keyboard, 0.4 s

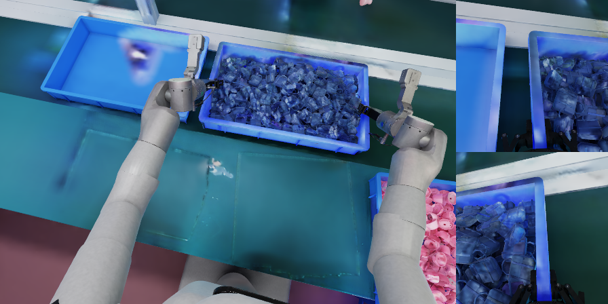R 460 796 463, 0 70 72, 96 21 -20, 17. L -57 793 566, 26 69 67, 97 -19 -18, 17. Camera 860, 0 93 36, 100 0 0

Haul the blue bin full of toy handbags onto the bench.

R> r1 w1 x17 L> r2 w1 x17
